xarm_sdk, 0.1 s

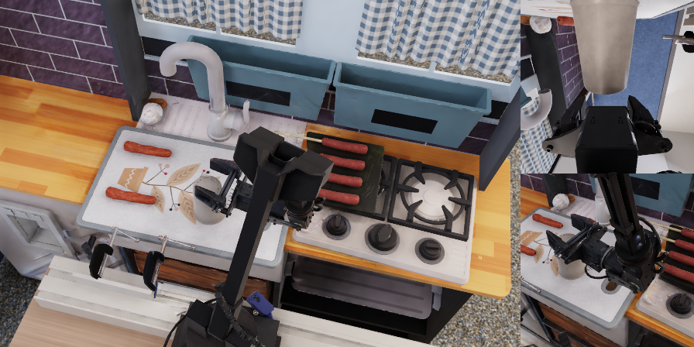R 243 84 108, 16 98 8, -99 16 1, 56. Camera -223 -94 878, 54 11 -84, 22 -98 1
arm.set_servo_cartesian([243.1, 84.3, 108.1, 6.1, 85.1, 87.1])
arm.set_gripper_position(850)

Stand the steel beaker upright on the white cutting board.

arm.set_servo_cartesian([245.7, 87.1, 74.5, -6.4, 86.4, 76.0])
